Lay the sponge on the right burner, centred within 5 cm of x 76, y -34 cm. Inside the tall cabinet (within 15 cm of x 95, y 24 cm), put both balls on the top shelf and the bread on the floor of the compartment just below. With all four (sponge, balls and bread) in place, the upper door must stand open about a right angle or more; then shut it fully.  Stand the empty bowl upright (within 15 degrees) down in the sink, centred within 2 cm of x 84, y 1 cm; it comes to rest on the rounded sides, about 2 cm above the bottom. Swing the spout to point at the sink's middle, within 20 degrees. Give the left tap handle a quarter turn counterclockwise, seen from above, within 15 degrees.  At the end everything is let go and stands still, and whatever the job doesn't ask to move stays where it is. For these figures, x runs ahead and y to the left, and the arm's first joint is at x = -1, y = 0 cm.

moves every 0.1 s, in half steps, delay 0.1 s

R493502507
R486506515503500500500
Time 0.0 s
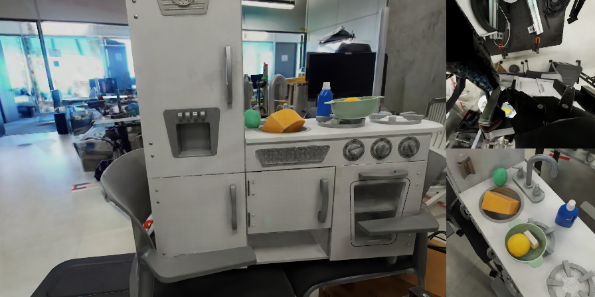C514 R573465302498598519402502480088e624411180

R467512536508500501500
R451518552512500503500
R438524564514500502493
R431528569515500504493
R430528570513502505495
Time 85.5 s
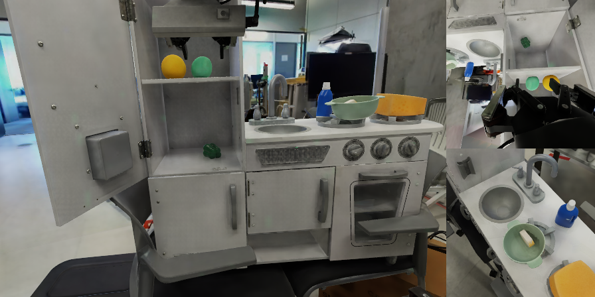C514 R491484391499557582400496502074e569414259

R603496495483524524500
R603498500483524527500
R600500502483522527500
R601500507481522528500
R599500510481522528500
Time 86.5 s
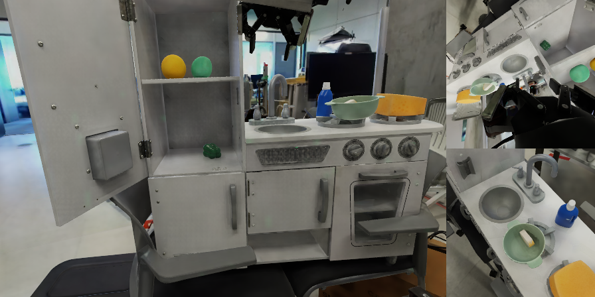C514 R527485393501575566410472534074e587404257

R583504537483532517491
R577504536485530513495
R578502543485532513495
R579500552482534513495
R569498551484532512500
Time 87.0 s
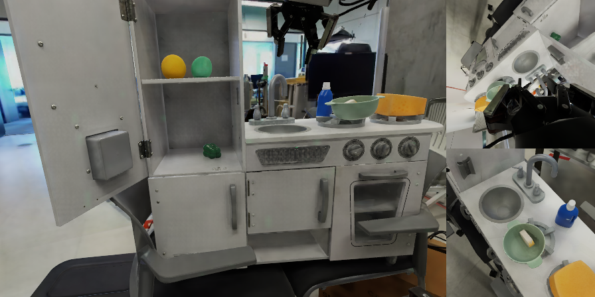C514 R541487397502582557421467552062e591404259

R572500559484534512495
R574506565482536513495
R565510564484532512500
R569510569484532512495
R573512571482534513495
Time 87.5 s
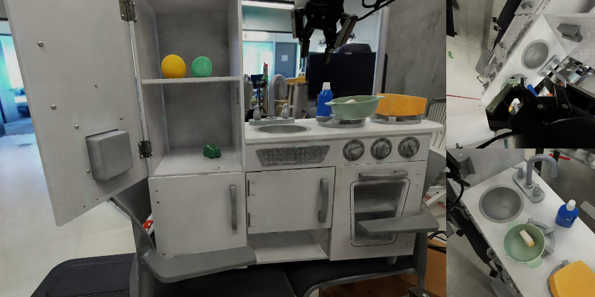C514 R555488402504589546436467569054e592405263

R565510567484532512500
R570510570484534512495
R571510572482536513495
R563510568484532512500
R569510571484532512495
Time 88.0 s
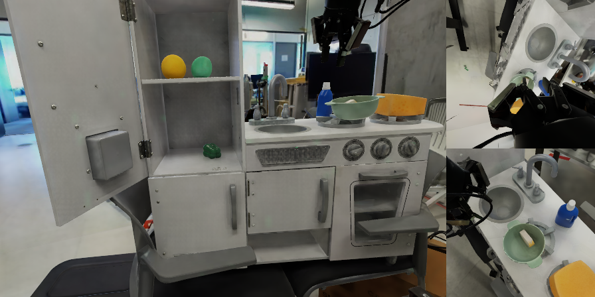C514 R569489409503593535453470583044e593409271

R573512571482534513495
R560510563485530510500
R565510567485532510500
R565512567484534512500
R552510559486530508500
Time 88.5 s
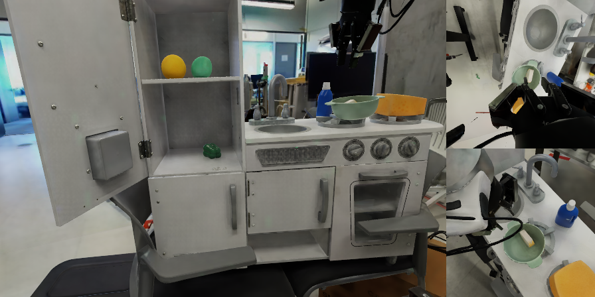C514 R581491416500597525470476592039e596416281

R548520559487528507494
R537530555491524504494
R528532549494522505500
R520536542494518502500
R513534535496514501500
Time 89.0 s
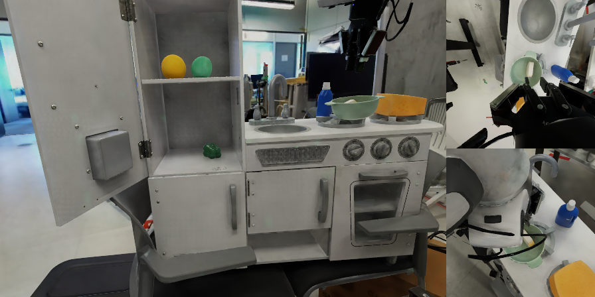C514 R589494422497598519481481596033e598424289

R508532529497512500500
R506528525499510498500
R507524524499510498500
R507522524502510499500
R510522525502510499500
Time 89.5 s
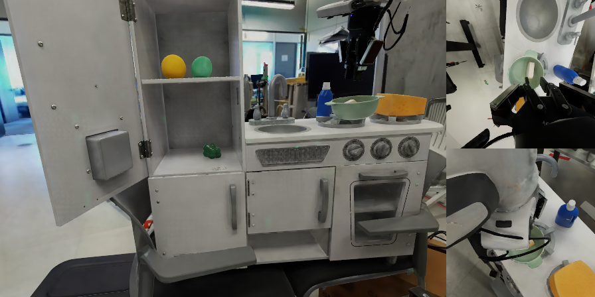C514 R589499423497599517482483597033e598428292

R509522526502510499500
R509516526502510499500
R509512526503510500500
R509508526504510499500
R510506525504510499500
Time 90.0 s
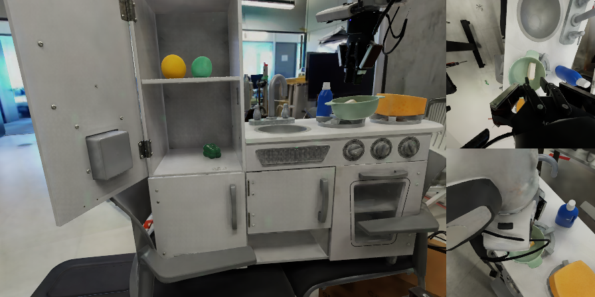C514 R589501423497599516482484597033e598429293

R510506525504510499500
R509506523502510499500
R511508522502510499500
R511508522502510499500
R511506522502510499500
R510506520502510499500
R508506521502510499500
R508506521502510499500
R508506521502510499500
R511506522502510499500
R511506522502510499500
R510504520502508499500
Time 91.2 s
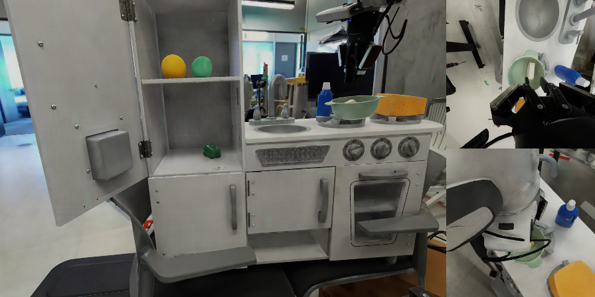C514 R589502424497599516483483597033e598429293

R506502518502508499500
R504498516502506499500
R503498515
R504500512
R504500509
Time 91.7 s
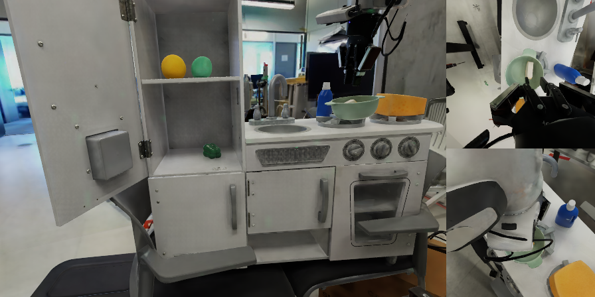C514 R589502425498598517484483597033e598430294

R505500506
R505498506
R505498506
R503498505
R503498505
R503500505
R502504503
R501508504
R497518502
R494528502
R490540503
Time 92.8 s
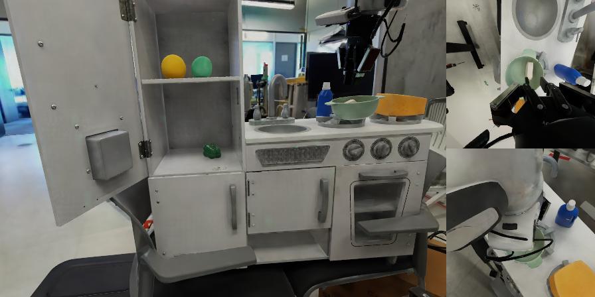C514 R589503426498599517484483597033e598431295

R488550501
R491554504
R494552505
R496538505
R499532506
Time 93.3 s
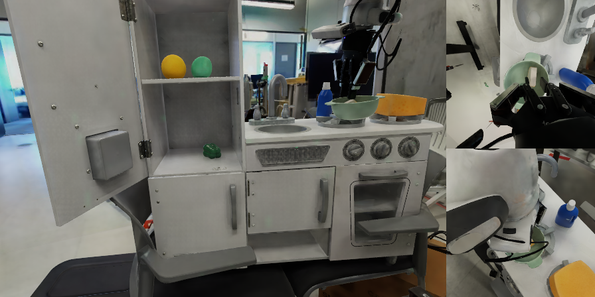C514 R587512426497599516484484597033e597433296

R500526507
R500524507
R500518507
R500518507
R500518507
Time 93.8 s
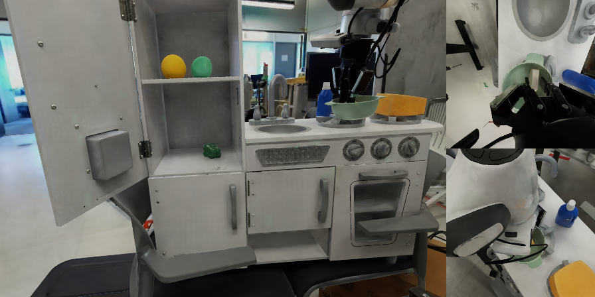C514 R587517426498599516484484597033e597435297

R500518507
R500516507
R502514506
R501510504
R501506504
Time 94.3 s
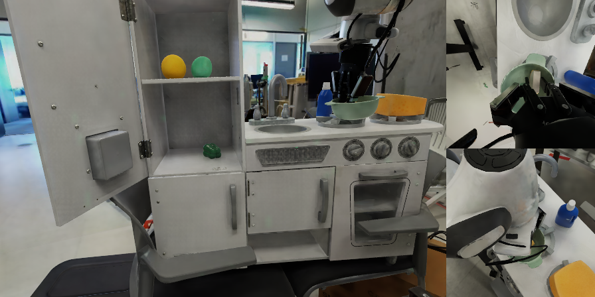C514 R587519427498599516484484597033e597436298

R501504504
R501502504
R501502504503504500467
R501502504503504500467
R502502503503504500471
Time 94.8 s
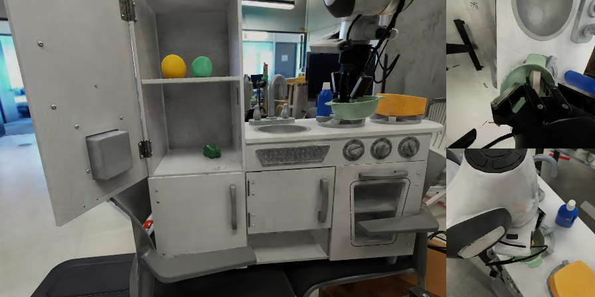C514 R587520427498599516484484597029e596436298

R502502503503504500481
R502502503502504499484
R502502503502504499484
R502502503502504499484
R502502503
R502502503
R502502503
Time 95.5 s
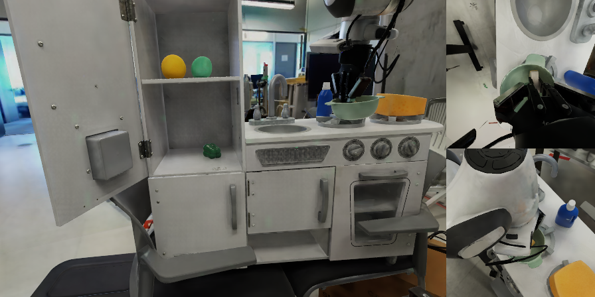C514 R587520427498599516485483598016e596436298

R502502503
hold
hold
hold
hold
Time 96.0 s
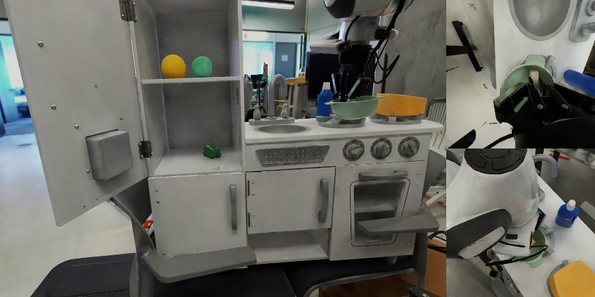C514 R587520427498599517487483598016e596436298

hold
hold
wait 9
R502492499
R502484499
R500464497
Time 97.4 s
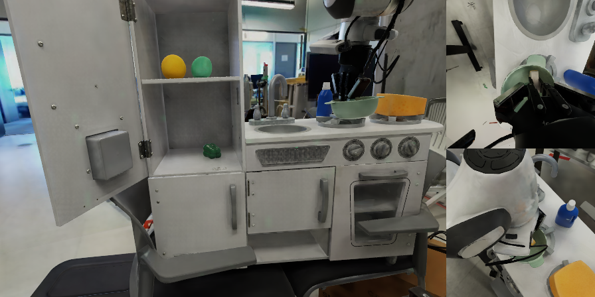C514 R587520427498598517487483598016e596436298

R500446497
R497414495
R497392492
R490386485498498501490
R482392481
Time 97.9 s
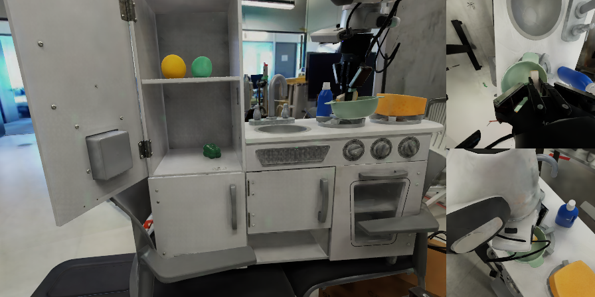C514 R587511428499598519487481597016e596434296

R465420468504486495490
R448446459508476487490
R432474446511468485490
R422490436513462483490
R422498426514460482490
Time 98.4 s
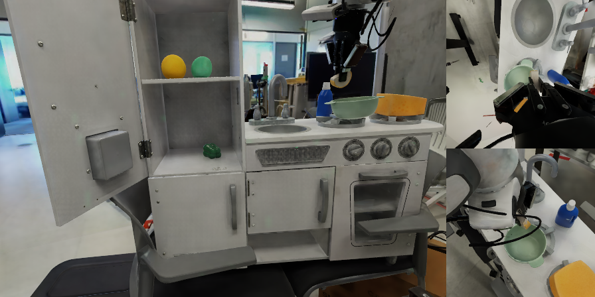C514 R579499425502597524476477595016e594427290

R426498420514460482490
R448494431511468487490
R448492431511466487490
R447490432512464486490
R452490441512468489490
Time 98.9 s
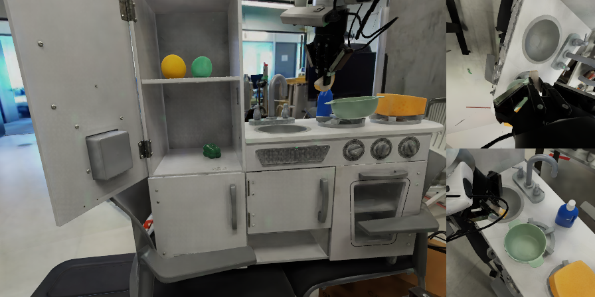C514 R565501416507594533456473585016e589417280

R442492436511466487490
R436492435512464486490
R444492442512466486490
R438492438512466486490
R436492438514464485490
